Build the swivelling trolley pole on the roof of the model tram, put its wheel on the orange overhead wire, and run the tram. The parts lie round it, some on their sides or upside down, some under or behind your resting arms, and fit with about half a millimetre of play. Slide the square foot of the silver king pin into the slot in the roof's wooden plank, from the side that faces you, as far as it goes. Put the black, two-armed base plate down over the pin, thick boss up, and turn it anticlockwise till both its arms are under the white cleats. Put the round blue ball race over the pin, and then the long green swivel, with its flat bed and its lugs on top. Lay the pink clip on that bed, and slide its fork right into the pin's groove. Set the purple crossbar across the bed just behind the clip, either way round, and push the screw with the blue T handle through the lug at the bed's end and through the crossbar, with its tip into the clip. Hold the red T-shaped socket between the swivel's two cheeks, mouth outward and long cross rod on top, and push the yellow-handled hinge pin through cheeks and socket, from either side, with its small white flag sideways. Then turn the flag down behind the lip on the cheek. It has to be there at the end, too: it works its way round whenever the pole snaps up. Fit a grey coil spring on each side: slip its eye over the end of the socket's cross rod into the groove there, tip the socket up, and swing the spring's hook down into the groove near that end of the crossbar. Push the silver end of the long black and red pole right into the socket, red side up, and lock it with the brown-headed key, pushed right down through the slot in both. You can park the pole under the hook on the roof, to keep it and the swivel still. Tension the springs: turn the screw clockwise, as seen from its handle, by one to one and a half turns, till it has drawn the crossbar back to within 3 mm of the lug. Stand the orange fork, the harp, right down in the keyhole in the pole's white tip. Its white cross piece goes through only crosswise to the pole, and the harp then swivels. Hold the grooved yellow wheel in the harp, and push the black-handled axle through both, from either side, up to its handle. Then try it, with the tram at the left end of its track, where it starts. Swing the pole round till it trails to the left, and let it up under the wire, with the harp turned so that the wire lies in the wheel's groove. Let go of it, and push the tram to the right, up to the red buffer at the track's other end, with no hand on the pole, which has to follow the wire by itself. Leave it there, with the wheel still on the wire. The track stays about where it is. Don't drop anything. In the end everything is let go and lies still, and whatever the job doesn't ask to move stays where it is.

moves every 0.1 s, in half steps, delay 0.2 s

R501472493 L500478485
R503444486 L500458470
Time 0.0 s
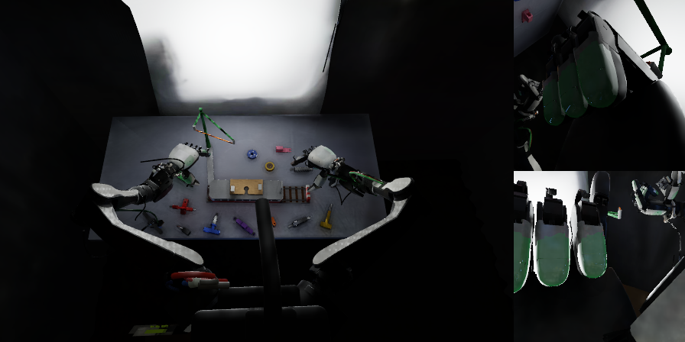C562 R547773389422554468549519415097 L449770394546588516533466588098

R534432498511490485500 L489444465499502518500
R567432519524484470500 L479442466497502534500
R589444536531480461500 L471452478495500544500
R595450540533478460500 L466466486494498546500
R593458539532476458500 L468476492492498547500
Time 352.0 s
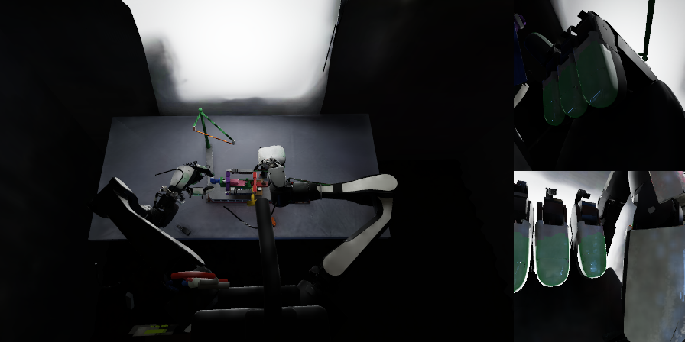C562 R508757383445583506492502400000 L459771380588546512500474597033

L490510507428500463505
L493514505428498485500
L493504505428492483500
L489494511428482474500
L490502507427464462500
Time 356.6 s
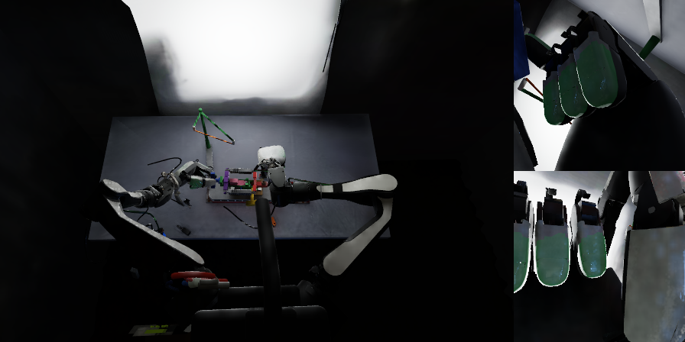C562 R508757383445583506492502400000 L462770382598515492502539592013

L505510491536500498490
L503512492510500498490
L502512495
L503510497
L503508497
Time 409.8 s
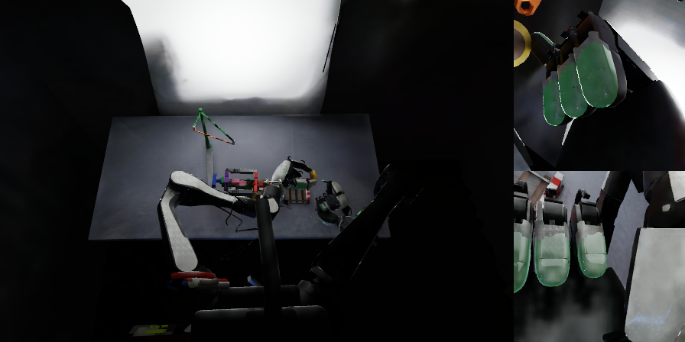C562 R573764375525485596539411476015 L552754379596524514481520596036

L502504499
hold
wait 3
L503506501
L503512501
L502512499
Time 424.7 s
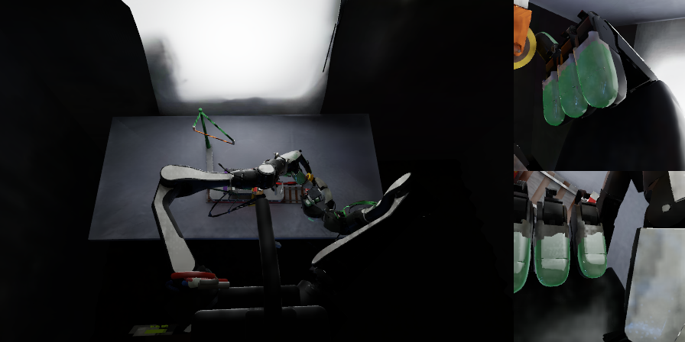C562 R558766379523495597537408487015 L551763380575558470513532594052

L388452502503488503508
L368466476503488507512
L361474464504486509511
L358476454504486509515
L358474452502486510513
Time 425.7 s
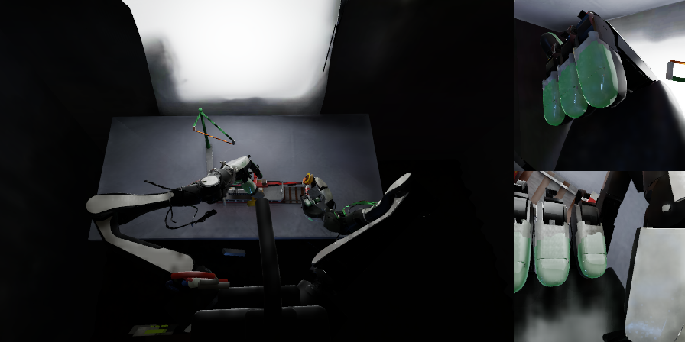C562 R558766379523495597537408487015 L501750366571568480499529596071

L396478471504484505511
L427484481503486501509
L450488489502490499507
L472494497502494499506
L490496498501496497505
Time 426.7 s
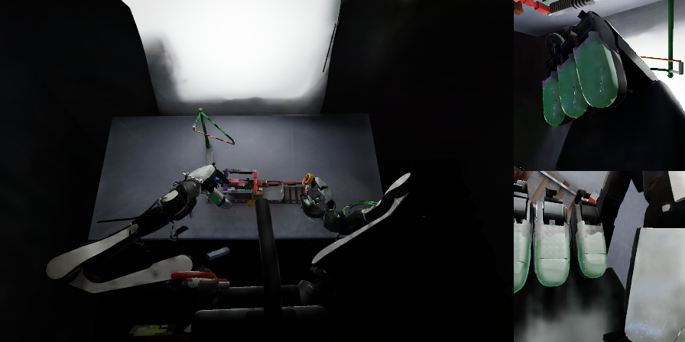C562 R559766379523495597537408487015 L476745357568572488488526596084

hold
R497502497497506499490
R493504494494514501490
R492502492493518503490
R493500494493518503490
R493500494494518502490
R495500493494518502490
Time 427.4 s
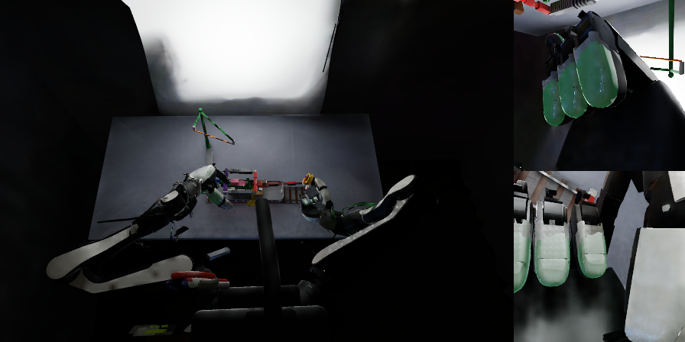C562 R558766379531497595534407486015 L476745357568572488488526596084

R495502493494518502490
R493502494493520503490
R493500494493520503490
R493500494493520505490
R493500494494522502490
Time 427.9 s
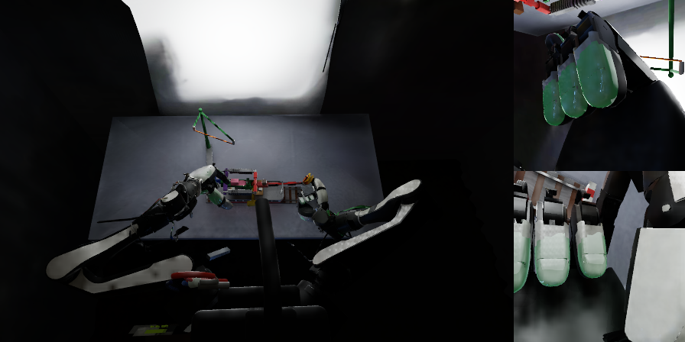C562 R558765378545501589531406485015 L476745357568572488488526596084

R491500495494522501490
R491500493492524501490
R491500493492526501490
R491498495492530501490
R489498496492532501490
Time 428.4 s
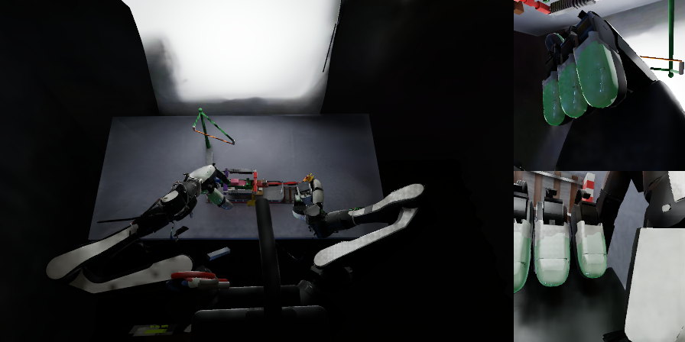C562 R557765377561506579529405485015 L476745357568572488488526596084

R488498497489534500490
R486498497489536500490
R484498498489538500490
R484496498488538498490
R487498501493522499490
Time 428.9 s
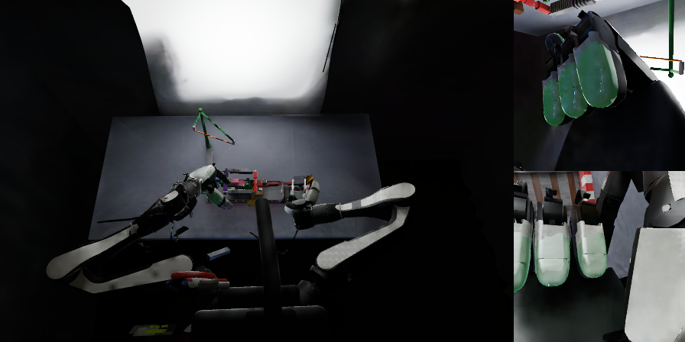C562 R556765375579512560526404486015 L476745357568572488488526596084

R490500502497506499490
R494502502
R498500501
hold
R499500503500500500532
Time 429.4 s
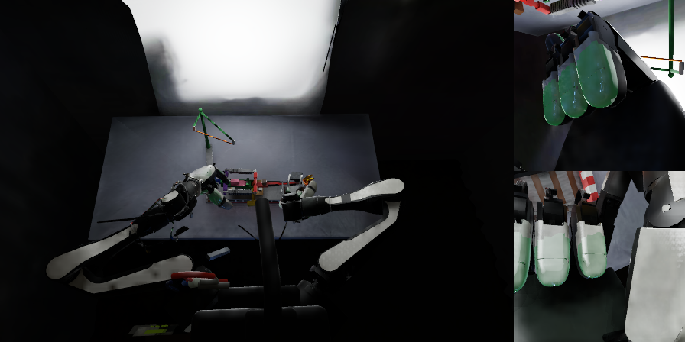C562 R555764374588515545523404487015 L476745357568572488488526596084

R501500502500500500532
R501500502500500500525
R500500500500500500515
R500500500500500500510
R500500500500500500507
R500500500500500500505
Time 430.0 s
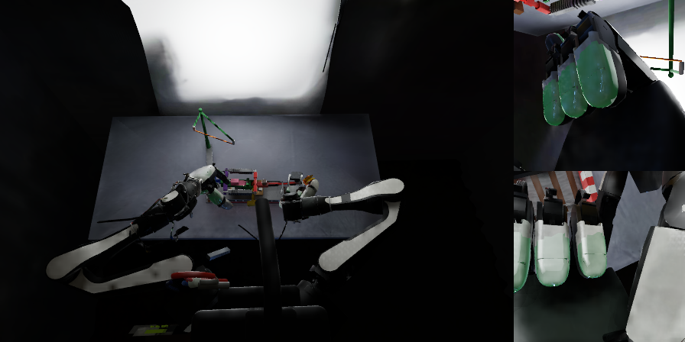C562 R555764375588515545523404487035 L476745357568572488488526596084

R500500500500500500505
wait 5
R485500476498500501505 L504506500506508504500
R471500452496500502505 L510510498512514508500
R453490466493498520513 L515518496515528515500
R444480491491496539513 L518522492517538523500
R455468526495504550522 L521520489513546520496
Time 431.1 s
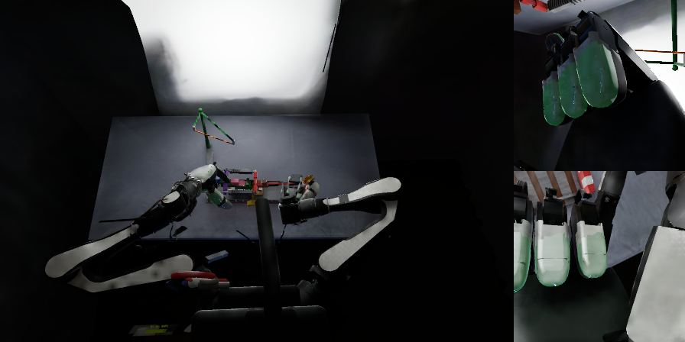C562 R553764370589516543524404488039 L476746358565576490492520598084

R474462541498512551518 L522520486509550516500
R480462550502518551525 L516516482509552505500
R480464550504520550520 L511512480509552501500
R477468549510520550520 L507510475513550494500
R478472546518520551515 L508506479514546487500
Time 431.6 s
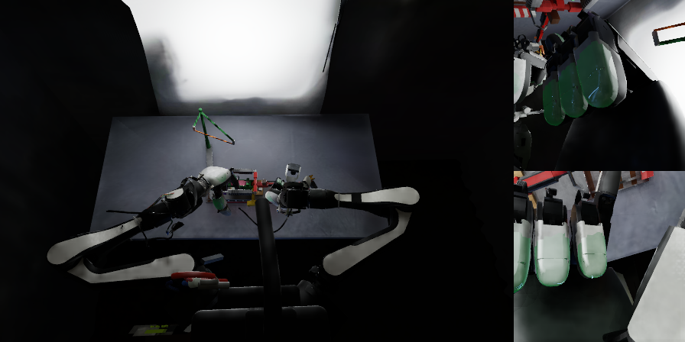C562 R541758376576551540559420490061 L481751354545586476532510594084

R482482538521514550514 L510514472515542485500
R492492521514508529511 L505510491513522486500
R496498515514506529508 L514508498514516477500
R490502517515500539508 L516516513528508479500
R488500523519494549507 L517524523537502484500
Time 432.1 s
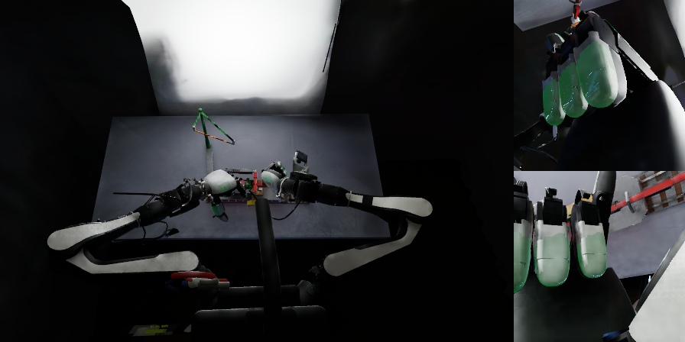C562 R535753385558571539582449473076 L483752349545585473561493579084

R499502524510490548508 L521524524537492491495
R499500524504480544507 L524526520541490500495
R499500529497484545507 L528526505539496509494
R506504519488488527506 L529516487518502506500
R498504520486474519505 L529516487518504507500
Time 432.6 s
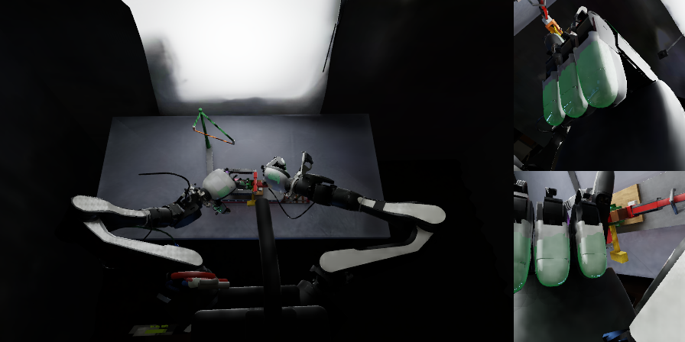C562 R530754388522585548597487480082 L484757358545589509558463572081

R487504530477466518500 L523520499534510518500
R482506540467464520500 L531526491537516521500
R481508556468476516500 L534528488537524519495
R465512554462486514500 L533530486534526518495
R457514542470490517500 L528532490534528518494
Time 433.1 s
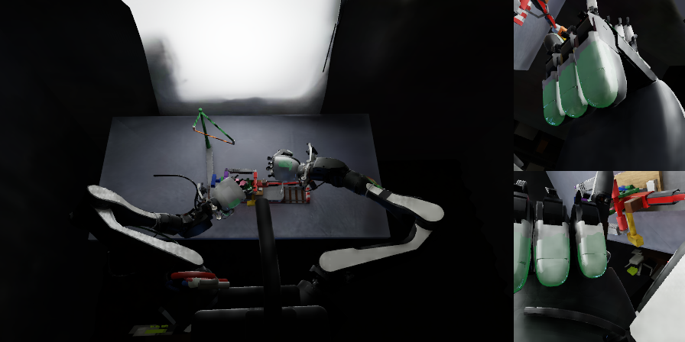C562 R529756394496596527600505495084 L489761358532589533570454555078

R459512535482492519500 L527534493534528518500
R469512520488498518500 L525534493537530519495
R481512512492498512500 L524534494535530520500
R490508502494498507500 L520530496529526516500
R494504501 L517524499523522514500
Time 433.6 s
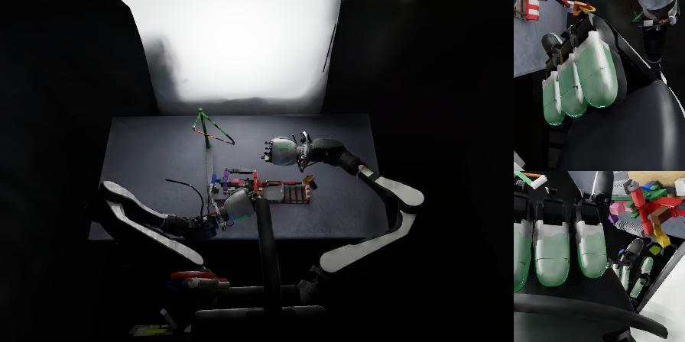C562 R523758403482598509598519497084 L495767357528579555587455519071

R495502498 L511518500517516508500
R497500497 L509512501511510506500
R497500499 L504506500505504502500
L504504498
hold
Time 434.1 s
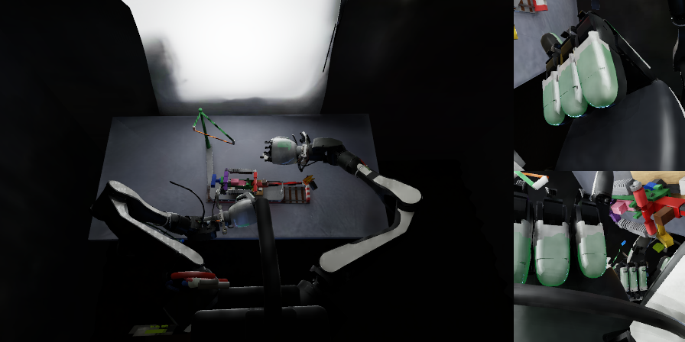C562 R523759403480598507598520497084 L498771357530572563593462500071

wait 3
L504506498501502502500
L506510499502502506500
L507514506
L508516509
L508514514
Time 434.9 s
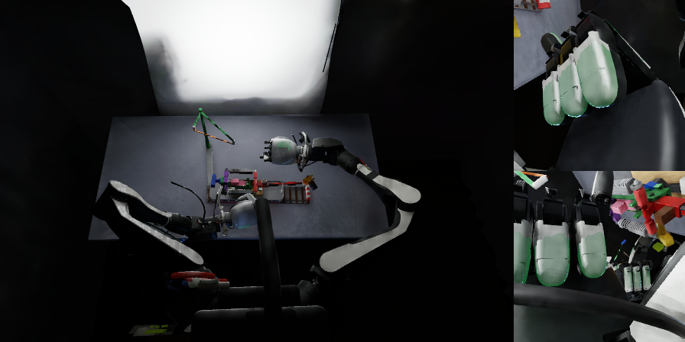C562 R522759403480598507598521498084 L498772357529572564593464498070

L506510508
L505508507
L506510508
L507512510
L507512510
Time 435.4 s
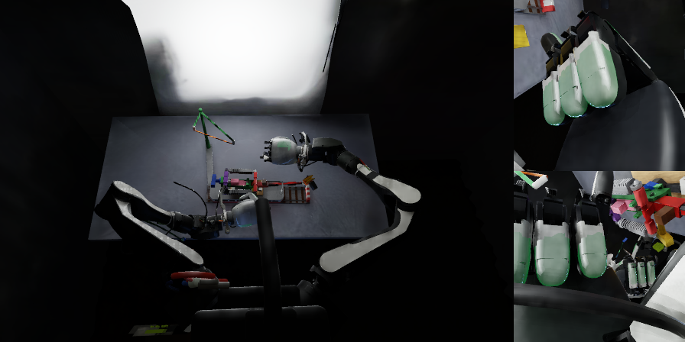C562 R522759403480598507598521498084 L499775359529571564594465497070

L505508507
L503504503
hold
L500500500497500499460
L500500500497500499460
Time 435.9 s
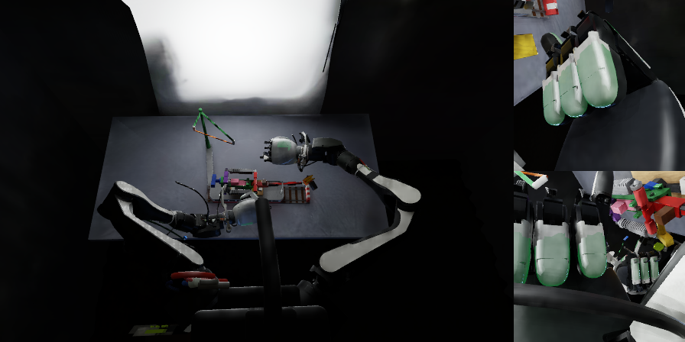C562 R522759403480598507598521498084 L500777361528571564594465498070

L499498503500500500460
L501498502500500500461
L501498502500500500462
L501498502500500500462
hold
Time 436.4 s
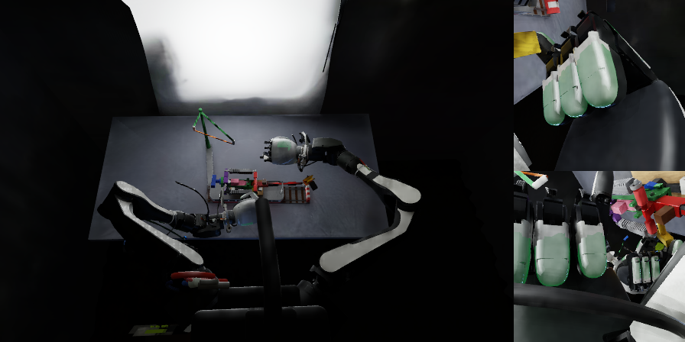C562 R522759403480598507598521498084 L500778360528572563594465498042

hold
hold
hold
L499498503502500514490
L497498503502500530490
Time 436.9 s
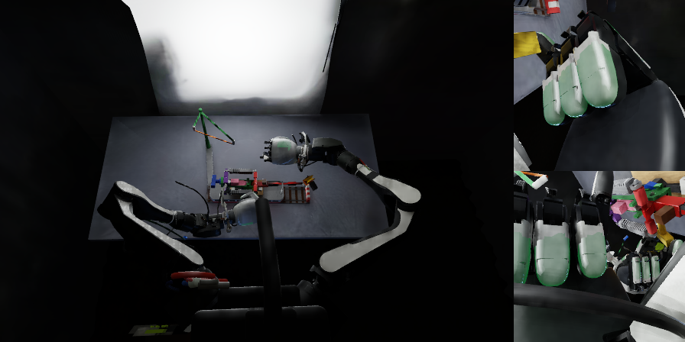C562 R522759403480598507598521498084 L500778360528573563594465498042

L499496503503500538490
L500494500501502539490
L503494497501502539490
L505496496501504539490
L507498495501506532490
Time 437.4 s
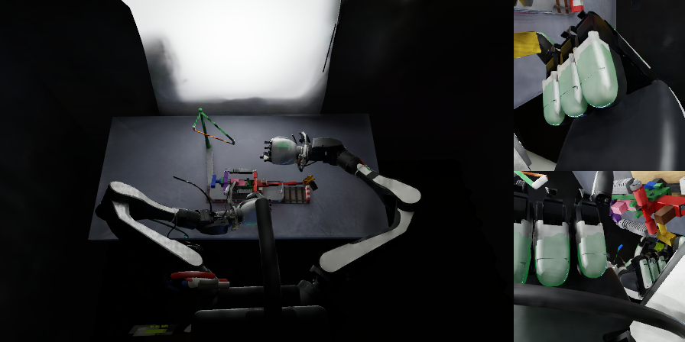C562 R522759403480598507598521498084 L500778361508577563600491498042

L505498496498504516490
L507498497
L504498500
hold
hold
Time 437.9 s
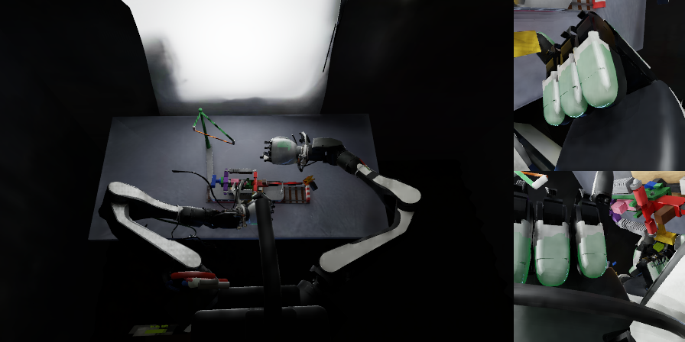C562 R522759403480598507598521498084 L500778360495578563600509497042

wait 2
L501498502502502499524
L503498501502502499524
L501498502503502501521
L498506494496498500513
L497506493496498500509
L498504494498498501506
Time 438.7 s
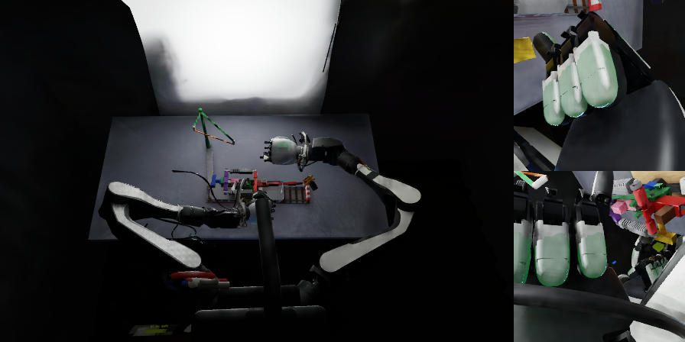C562 R522759403480598507598521498084 L501776362496576565600508496053

L499502498498500501505
L499502498498500501505
L497502499500500500505
L498500501500500500505
hold
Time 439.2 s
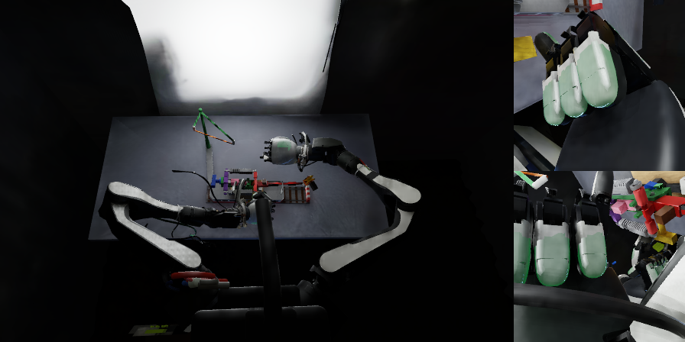C562 R522759403480598507598521498084 L500777361496576564600508496056

hold
hold
hold
L499474494499500498505
L499450487497502497505
L475430493491508504510
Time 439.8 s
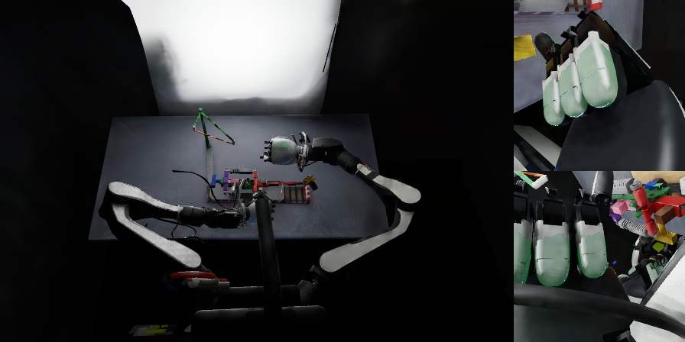C562 R522759403480598507598521498084 L501777361496577564600508496057

L448424505486512513510
R502498490506496493500 L422434520482512519515
R507498482510492487500 L410446528479512522513
R510498463520484481491 L405454532474514520518
R514496451528480475491 L405454532473516518515
